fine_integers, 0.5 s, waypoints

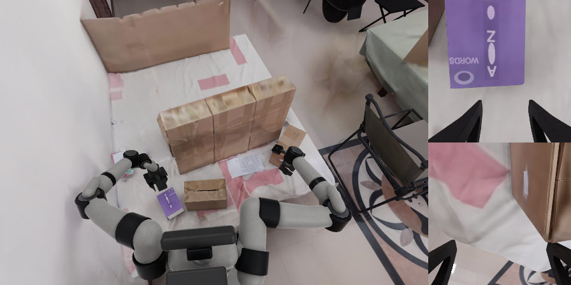R 398 -448 135, 9 -7 -99, 71 -70 11, 90. L 359 217 113, -36 -3 -93, -42 90 14, 45. Camera -116 -43 1228, 54 -3 -84, -9 -100 -2
39810,-44838,13521,28020,11746,796,9000,35866,21740,11284,6400,-26971,-782,4465

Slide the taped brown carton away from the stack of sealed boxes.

42169,-42455,17086,26844,14022,738,8995,35889,21732,11250,6414,-26992,-809,4510
